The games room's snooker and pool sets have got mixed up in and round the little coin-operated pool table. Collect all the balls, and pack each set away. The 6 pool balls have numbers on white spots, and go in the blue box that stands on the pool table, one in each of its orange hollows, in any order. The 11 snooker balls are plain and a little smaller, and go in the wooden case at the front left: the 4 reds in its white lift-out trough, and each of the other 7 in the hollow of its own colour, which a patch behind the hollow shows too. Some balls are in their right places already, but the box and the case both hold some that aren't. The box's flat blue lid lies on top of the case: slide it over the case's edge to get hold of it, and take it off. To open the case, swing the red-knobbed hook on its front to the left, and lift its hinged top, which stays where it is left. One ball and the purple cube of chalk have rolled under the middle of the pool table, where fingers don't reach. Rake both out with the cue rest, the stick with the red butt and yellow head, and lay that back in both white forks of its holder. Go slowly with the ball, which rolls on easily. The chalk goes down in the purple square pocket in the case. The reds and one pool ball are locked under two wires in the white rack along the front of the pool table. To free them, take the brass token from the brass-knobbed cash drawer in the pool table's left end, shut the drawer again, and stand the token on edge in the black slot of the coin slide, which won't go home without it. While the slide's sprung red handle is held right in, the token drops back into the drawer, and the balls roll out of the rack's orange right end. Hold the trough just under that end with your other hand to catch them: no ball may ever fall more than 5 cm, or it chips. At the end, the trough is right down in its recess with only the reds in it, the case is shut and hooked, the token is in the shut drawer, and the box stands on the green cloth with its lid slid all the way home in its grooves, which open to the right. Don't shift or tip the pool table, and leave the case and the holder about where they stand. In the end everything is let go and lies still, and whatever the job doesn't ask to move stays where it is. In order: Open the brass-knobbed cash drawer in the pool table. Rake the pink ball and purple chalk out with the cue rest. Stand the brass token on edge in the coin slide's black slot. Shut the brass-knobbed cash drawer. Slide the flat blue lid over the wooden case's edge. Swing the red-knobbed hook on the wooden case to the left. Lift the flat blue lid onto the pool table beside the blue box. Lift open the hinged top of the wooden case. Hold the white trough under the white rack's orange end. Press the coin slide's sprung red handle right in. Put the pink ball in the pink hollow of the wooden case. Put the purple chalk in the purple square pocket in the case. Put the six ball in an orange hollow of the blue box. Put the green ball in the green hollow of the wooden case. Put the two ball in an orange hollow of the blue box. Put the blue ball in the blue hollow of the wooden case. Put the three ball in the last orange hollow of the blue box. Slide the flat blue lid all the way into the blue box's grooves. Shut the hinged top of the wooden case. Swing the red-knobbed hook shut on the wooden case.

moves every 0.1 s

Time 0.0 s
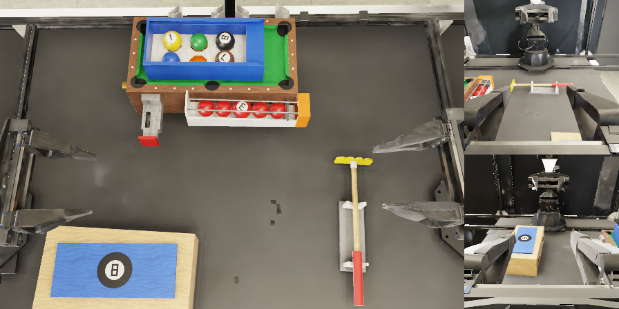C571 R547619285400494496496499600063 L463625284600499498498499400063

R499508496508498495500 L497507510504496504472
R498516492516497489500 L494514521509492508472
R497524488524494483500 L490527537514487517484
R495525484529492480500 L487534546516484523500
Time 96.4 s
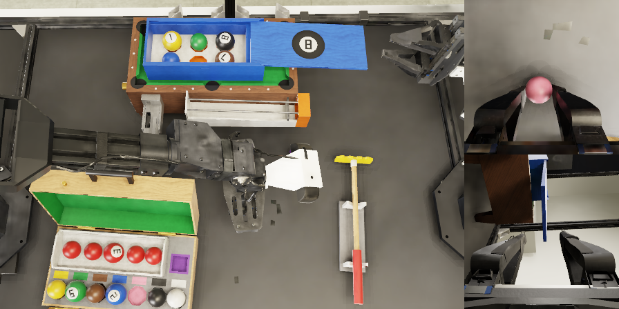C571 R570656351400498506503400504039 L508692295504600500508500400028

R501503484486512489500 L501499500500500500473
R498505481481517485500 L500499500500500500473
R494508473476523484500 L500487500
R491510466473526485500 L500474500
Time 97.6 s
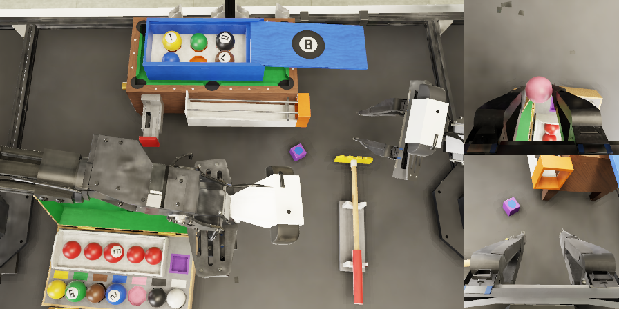C571 R556667320430562536523472593039 L500661275518598499504498400028

R472506486473530490500 L469497465499504500490
R471505487475531490500 L461508461500505504490
R471504490478533489500 L449515459501506506490
R471503490479536489500 L441518460501506507490
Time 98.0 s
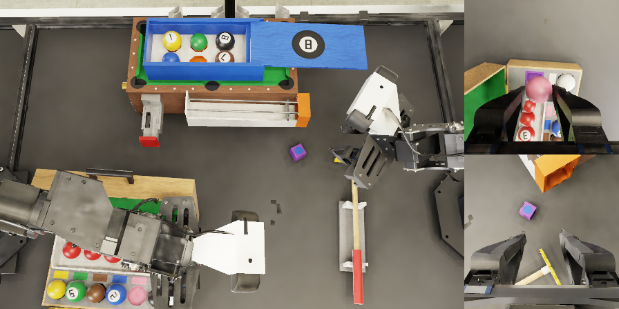C571 R548670316454581537559497581039 L486664262513599498499498400028

R472502490483536490500 L439519468502506507490
R474501491486536490500 L439519476502505507490
R479501493491527492500 L453522485502504505490
R482500495494520494500 L465524490501503504490
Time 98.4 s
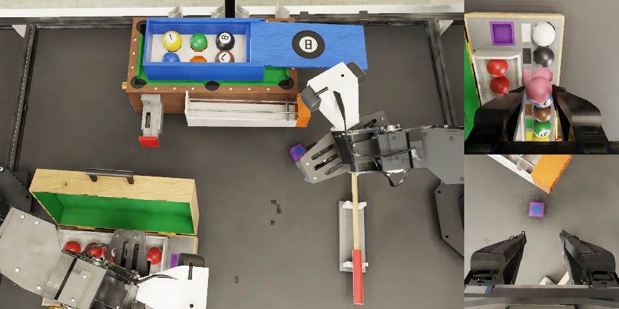C571 R541672313480591535587500549039 L468671254506600499493500400028

R486510499497510498500 L481531495
R488519503500503499500 L491536497
R489524507 L496534498
R492527510 L496530499
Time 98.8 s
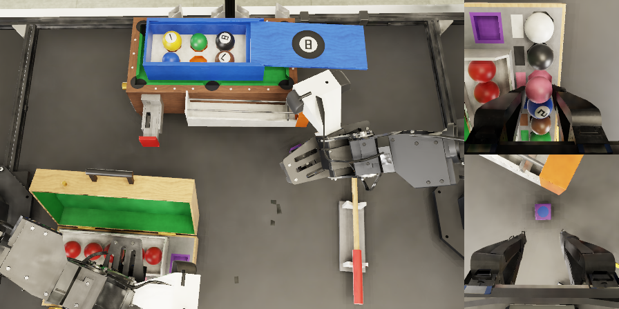C571 R538679312484593534590500543039 L465680253505600499492499400028

R495517508 L496518499
R497507506 L496511499
R498500503 L496506499
R498499503 L496505499
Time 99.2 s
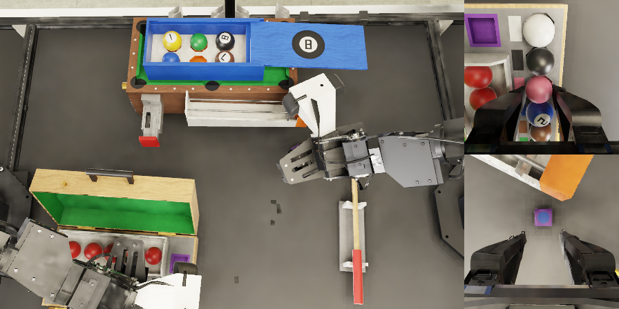C571 R538683314484593534590500543039 L465684253505600499492499400028

R498499503 L496505499
R498498503 L496505499
R498498502 L496504499
R498498502 L498502499
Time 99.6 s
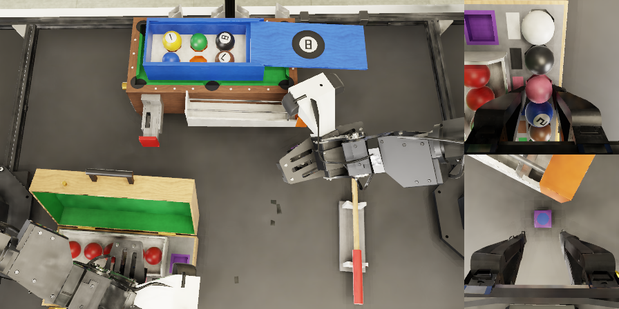C571 R538683314484592535590500543039 L464685253504600499492500400028

hold
hold
hold
hold
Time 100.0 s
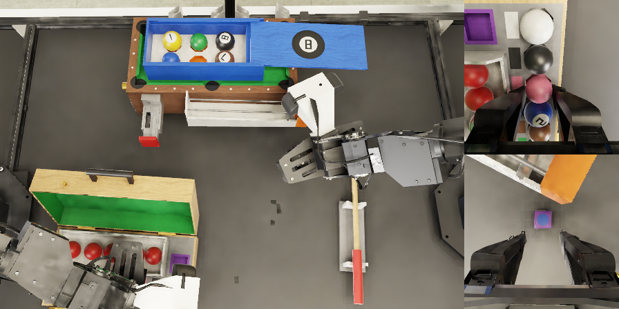C571 R537683315483592535590499544039 L464685253504600499492500400028

hold
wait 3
R499509504500501501500 L500500500500500500515
R497518509 L500500501500499500515
R497523511500502500500 L500500500500500500512
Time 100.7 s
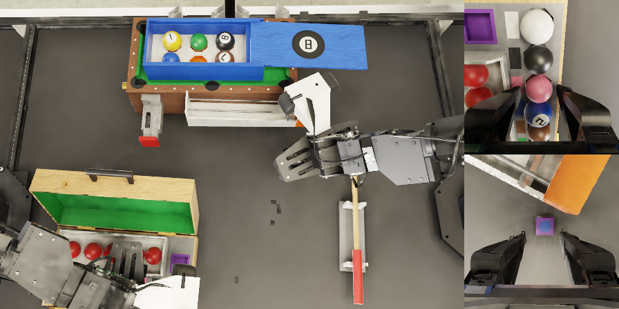C571 R536686317483592535590500544039 L464685253504600499493500400040

R498524510
R499515505 L500489501
R500507502 L499479500
L498471500500500498500
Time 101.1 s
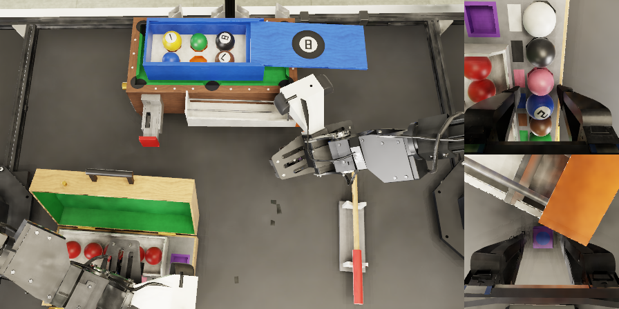C571 R536691319484592536590499543039 L463683253502600500493501400041

L497469499499499496500
L485475500499499497500
L473482501
L460489504
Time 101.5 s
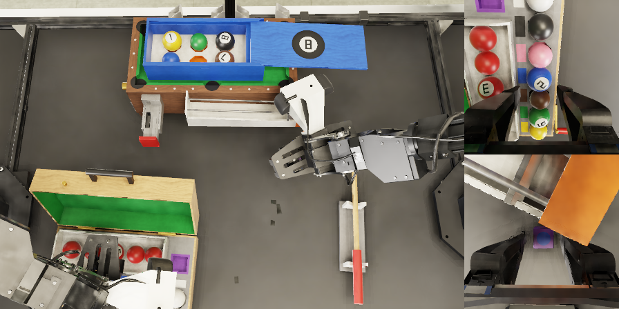C571 R535691319484592536590500543039 L456675254504600500494500400041

L453492505500501500500
L457495505
L464497505
L479504503
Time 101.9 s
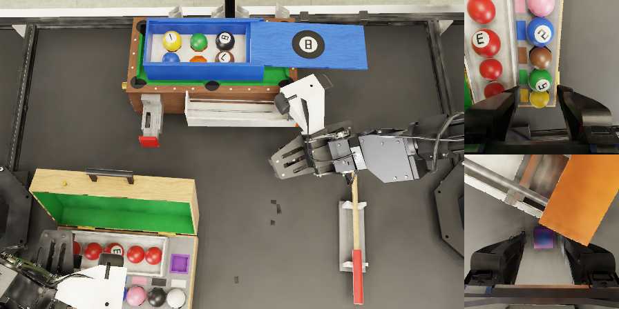C571 R535691318483592536591500542039 L442673255504600499493500400041

L489511502
L496509501
L498505500
L500502500
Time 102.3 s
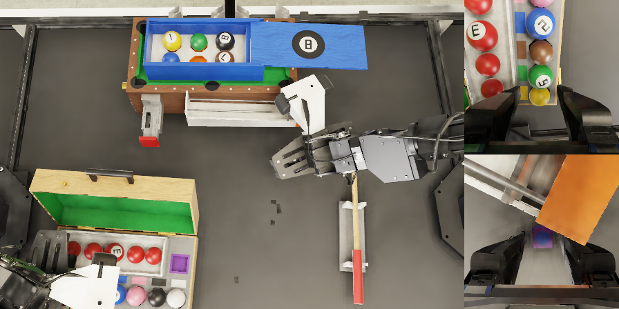C571 R536691318484592536591500542039 L440675255505600499493499400041

hold
hold
hold
hold
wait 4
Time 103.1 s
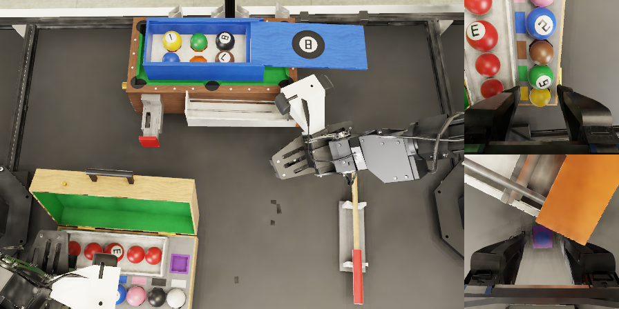C571 R536691318484592536591500542039 L440676255504600500493500400041

R500499499500500500461 L499510499
R500499500500500500461 L499520499
R500500500500500500475 L499523499
R499500499500500500480 L499523500
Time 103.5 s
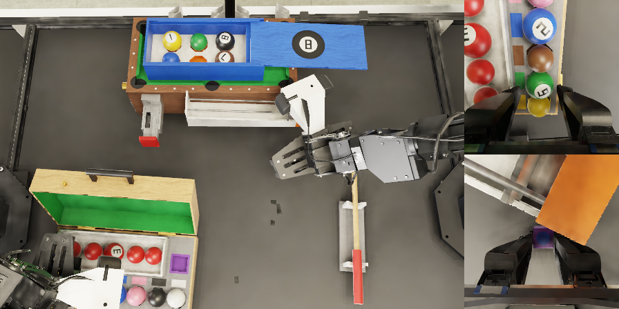C571 R536691318484592536591500542021 L440681255504600500493500400041

R499500499500500500480 L499514500
R500499500500500500480 L499506500
hold
hold
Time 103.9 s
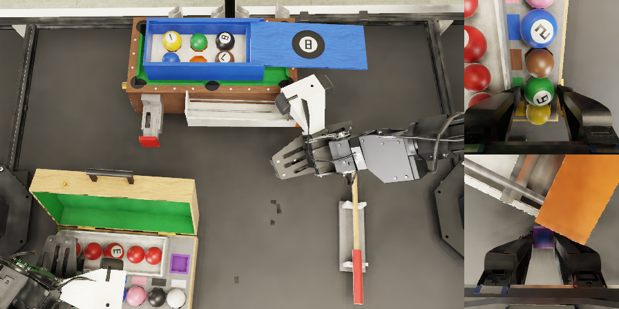C571 R536691318484592536591499542021 L440684255504600499493500400041

hold
L500501500500501500460
L500501500500501500460
L500500500500501500469
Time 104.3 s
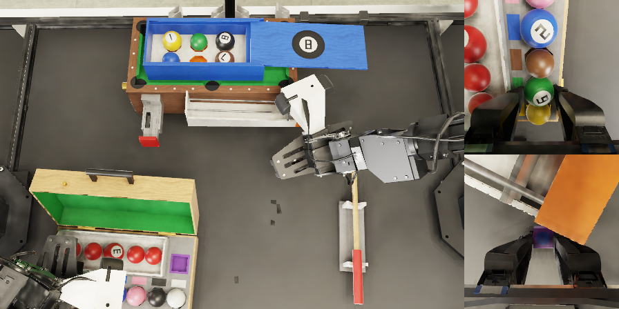C571 R536691318484592536591499542021 L440684255504600500493500400032

L499501501500500501469
L500500501500500500469
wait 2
L500486501
L500473500
L503453503499497499490
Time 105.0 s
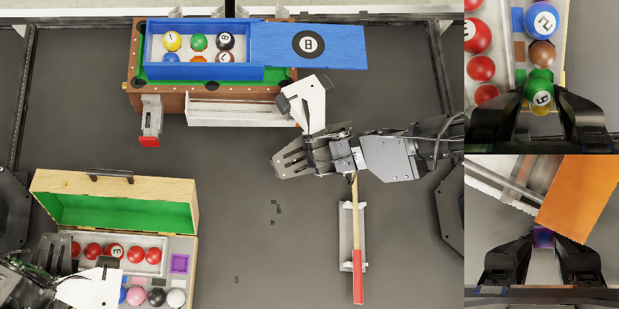C571 R536691318484592536591500542021 L439682256503600501493501400032

L508440505498494497490
L518436521496482493490
L525438535494471490490
L530440547493464489490
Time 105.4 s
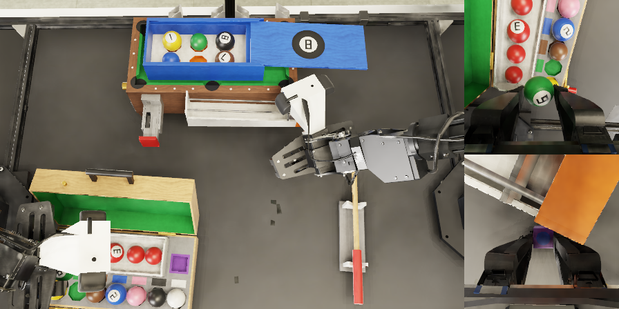C571 R536691318484592536591500542021 L444660264510599498516496401032

L531441551494462489490
R501489497 L533445554495462491490
R502477495 L533448557496462494490
R500466489500498500490 L535461561497463499490
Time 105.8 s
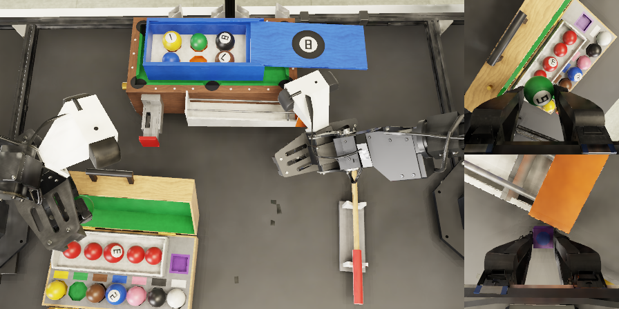C571 R537686318485592536591499542021 L455643283519598499558488419032

R496462482500496500490 L536472564498464503490
R483472472500489498490 L537488567497465508490
R471482466500484497490 L538497569496466510490
R458488457501477495490 L539502570496469510490
